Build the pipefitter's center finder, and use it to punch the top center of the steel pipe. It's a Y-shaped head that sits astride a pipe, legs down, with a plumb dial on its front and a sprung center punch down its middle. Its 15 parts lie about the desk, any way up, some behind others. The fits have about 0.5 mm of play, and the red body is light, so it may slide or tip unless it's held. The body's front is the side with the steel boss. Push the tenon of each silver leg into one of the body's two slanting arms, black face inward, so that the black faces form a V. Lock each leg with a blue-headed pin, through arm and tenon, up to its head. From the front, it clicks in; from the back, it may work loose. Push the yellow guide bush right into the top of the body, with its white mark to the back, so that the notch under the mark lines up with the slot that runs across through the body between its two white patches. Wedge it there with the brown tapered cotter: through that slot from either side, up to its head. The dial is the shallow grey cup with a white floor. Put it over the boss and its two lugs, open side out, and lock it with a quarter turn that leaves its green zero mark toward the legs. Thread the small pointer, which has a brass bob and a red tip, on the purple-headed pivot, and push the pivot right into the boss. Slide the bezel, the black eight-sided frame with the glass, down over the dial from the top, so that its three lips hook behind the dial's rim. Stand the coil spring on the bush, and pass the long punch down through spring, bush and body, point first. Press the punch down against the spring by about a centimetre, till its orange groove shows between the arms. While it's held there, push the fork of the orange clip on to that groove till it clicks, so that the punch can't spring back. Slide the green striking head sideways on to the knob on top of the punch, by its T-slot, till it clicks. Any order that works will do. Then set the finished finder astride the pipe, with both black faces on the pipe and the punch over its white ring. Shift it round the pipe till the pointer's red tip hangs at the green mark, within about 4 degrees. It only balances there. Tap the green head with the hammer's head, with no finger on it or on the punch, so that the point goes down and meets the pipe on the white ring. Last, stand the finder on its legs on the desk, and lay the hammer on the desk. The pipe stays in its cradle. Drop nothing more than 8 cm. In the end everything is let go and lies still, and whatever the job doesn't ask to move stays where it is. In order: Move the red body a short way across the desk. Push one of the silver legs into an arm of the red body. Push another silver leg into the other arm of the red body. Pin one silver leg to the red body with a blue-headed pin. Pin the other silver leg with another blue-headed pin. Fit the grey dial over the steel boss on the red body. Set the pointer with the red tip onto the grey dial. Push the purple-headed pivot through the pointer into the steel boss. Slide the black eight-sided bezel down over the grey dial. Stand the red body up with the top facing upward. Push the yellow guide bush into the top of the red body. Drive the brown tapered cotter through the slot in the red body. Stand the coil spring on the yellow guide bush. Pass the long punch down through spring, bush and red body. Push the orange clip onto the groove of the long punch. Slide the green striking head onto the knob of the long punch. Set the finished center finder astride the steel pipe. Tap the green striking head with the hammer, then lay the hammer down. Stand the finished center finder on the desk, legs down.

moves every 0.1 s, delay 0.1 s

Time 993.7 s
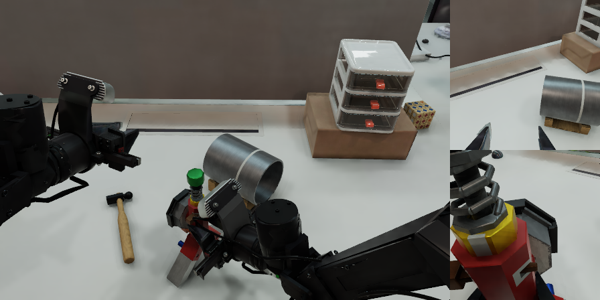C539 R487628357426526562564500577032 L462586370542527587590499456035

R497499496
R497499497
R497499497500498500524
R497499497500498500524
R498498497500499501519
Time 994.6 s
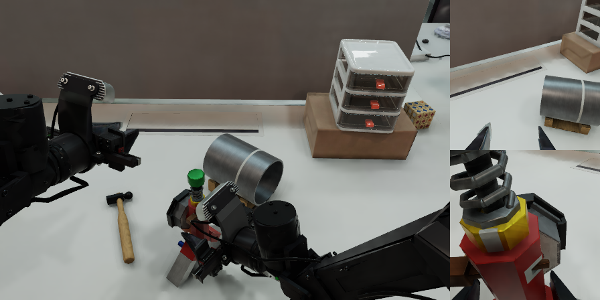C539 R486629356425527561563501577054 L462586370542527587590499456035

R504497500
R508498499
R512496494
R515495489
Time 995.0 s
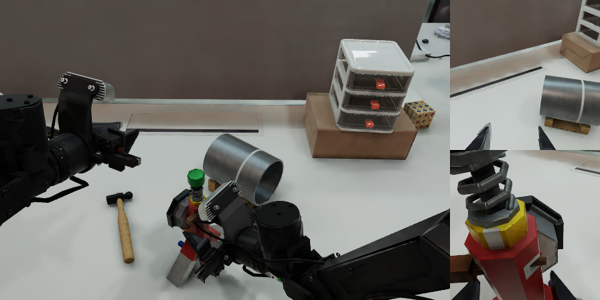C539 R488628355425527561564501577054 L462586370542527587590499456035

R519493483
R523492480
R528482476
R532473473
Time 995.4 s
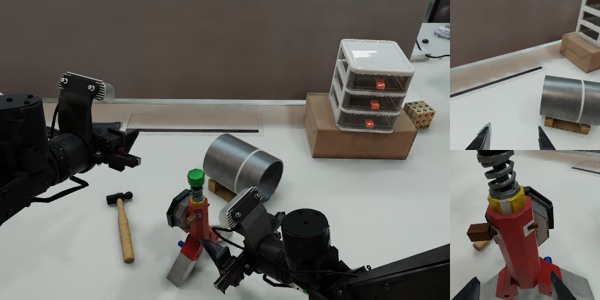C539 R496624349425526561564502577054 L462586370542527587590499456035

R527477477500500498500
R520487482
R510500489498499497500
R501505493498498498500
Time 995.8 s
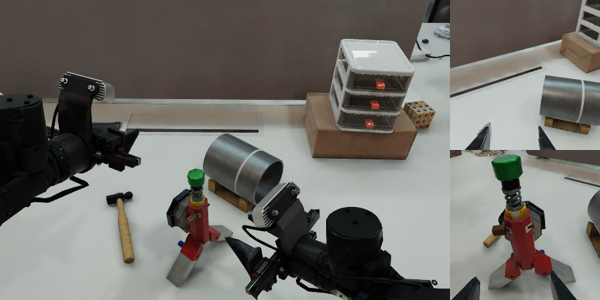C539 R506614342426524563565501576054 L462586370542527587590499456035

R499506496
R499504498
R499504498
R499504498
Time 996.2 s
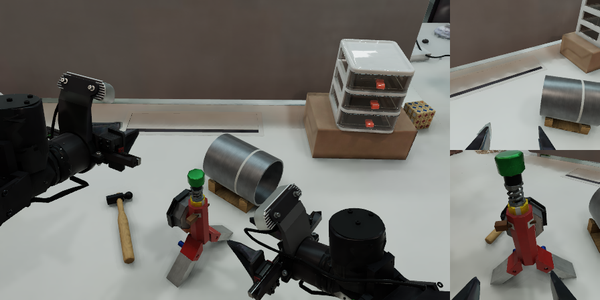C539 R506614341426526562564501577054 L462586370542527587590499456035

R499503498
R499503499
R500503499
hold
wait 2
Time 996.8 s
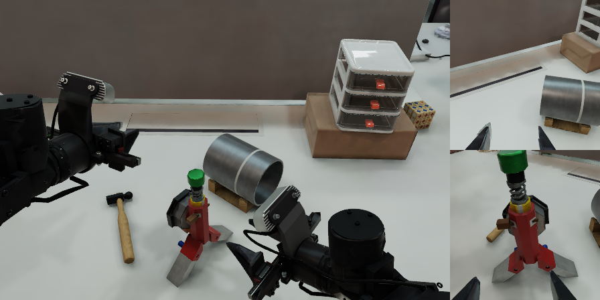C539 R506615340425526561564501577054 L462586370542527587590499456035

hold
hold
hold
hold
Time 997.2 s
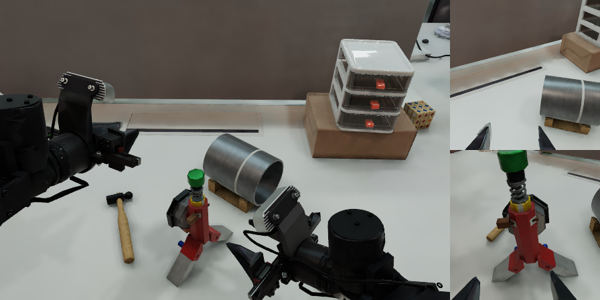C539 R506615340425526561563501577054 L462586370542527587590499456035

hold
hold
hold
hold
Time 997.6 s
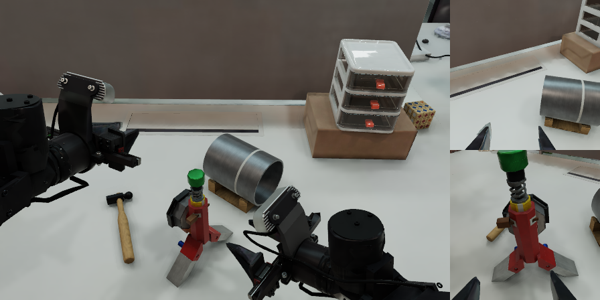C539 R506615340425526561563501577054 L462586370542527587590499456035

hold
hold
hold
hold
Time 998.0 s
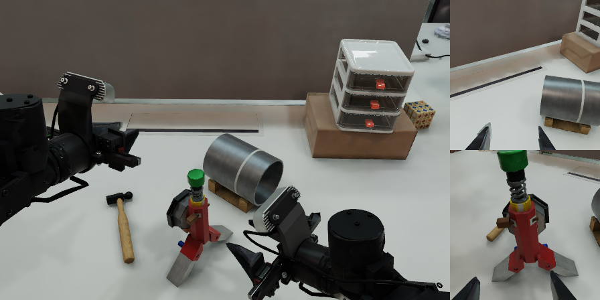C539 R506615340425526561563501577054 L462586370542527587590499456035

done
